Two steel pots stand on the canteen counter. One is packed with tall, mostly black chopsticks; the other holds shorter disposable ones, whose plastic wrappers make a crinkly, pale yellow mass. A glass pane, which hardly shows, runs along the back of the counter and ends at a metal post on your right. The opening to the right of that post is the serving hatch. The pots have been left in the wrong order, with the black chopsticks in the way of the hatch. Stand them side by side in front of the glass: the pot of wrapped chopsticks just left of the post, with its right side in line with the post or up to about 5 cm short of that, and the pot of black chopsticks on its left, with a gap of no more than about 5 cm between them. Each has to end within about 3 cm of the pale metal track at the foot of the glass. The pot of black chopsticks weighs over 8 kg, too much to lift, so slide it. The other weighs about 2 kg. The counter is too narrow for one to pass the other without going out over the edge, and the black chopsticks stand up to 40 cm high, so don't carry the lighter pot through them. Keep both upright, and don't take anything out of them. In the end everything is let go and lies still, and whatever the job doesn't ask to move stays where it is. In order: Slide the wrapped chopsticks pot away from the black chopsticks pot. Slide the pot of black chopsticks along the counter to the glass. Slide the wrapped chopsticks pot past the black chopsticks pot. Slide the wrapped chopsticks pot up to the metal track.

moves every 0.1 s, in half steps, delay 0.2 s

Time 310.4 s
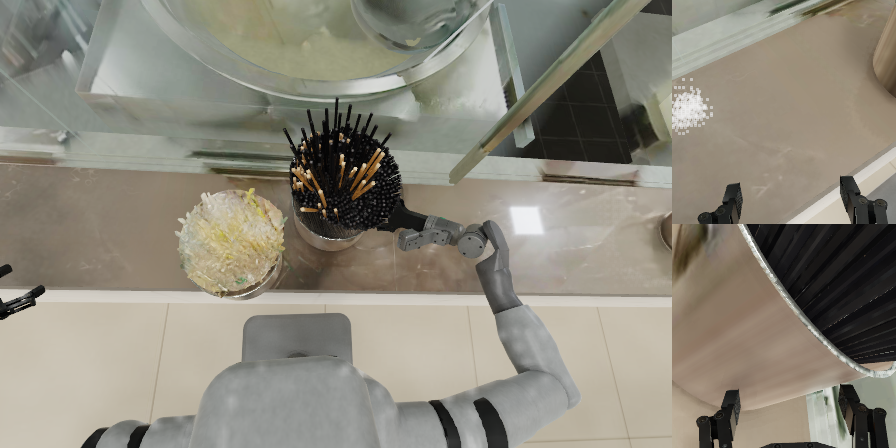C571 R545699326418537543503427568073e618660222 L367672276541558570587499451072e388640165

R499496494
R501496496
R502498497
R504498498
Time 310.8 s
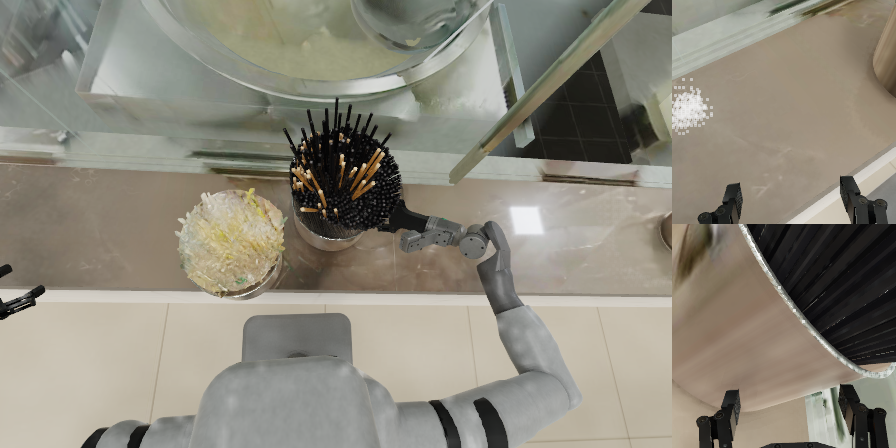C571 R545698325417536542503427568073e618660221 L367672276541558570587499451072e388640165

R506498499
R506498499
R506500499
R508500499
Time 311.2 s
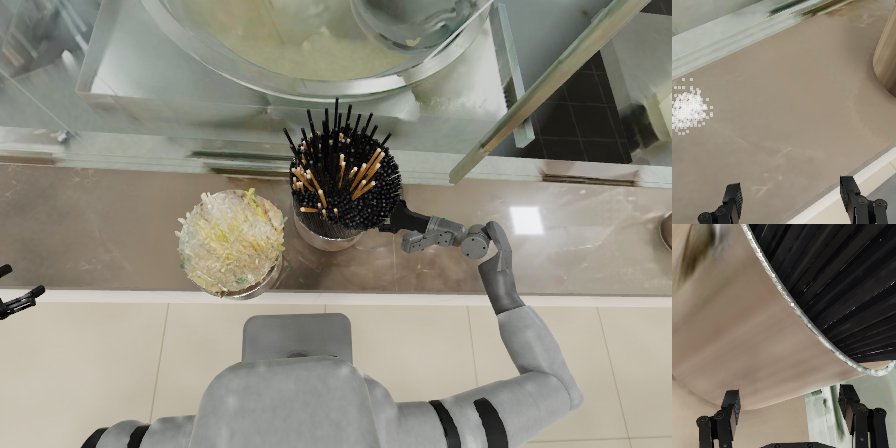C571 R546698325417536542502427568073e618659221 L367672276541558570587499451072e388640165

R508500499
R507498500
R506498499
hold
